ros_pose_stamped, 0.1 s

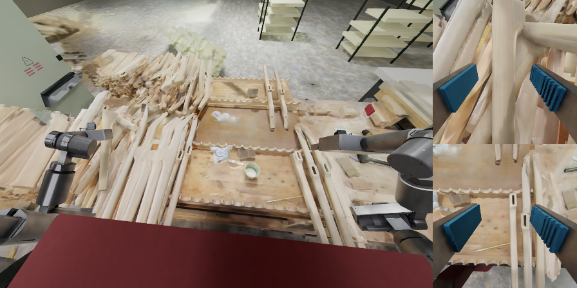R 400 -378 287, 50 1 -87, 0 -100 -1, 61. L 437 611 212, 61 39 -69, 36 -91 -20, 66. Base. Head 6 54. Camera 59 7 736, 58 6 -81, 10 -100 0
right_pose: {position: {x: 0.3998, y: -0.3777, z: 0.2869}, orientation: {x: -0.966, y: 0.000, z: -0.259, w: 0.004}}
right_gripper: {position: 0.0605}
left_pose: {position: {x: 0.4375, y: 0.6108, z: 0.2124}, orientation: {x: -0.909, y: -0.136, z: -0.360, w: 0.163}}
left_gripper: {position: 0.0664}
base: {forward: 0.0000, left: 0.0000, turn_left: 0.000}
head: {pan: 0.099, tilt: 0.948}

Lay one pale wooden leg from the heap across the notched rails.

right_pose: {position: {x: 0.3998, y: -0.3776, z: 0.2868}, orientation: {x: -0.966, y: 0.000, z: -0.259, w: 0.004}}
right_gripper: {position: 0.0596}
left_pose: {position: {x: 0.4396, y: 0.6143, z: 0.2012}, orientation: {x: -0.909, y: -0.136, z: -0.360, w: 0.163}}
left_gripper: {position: 0.0667}
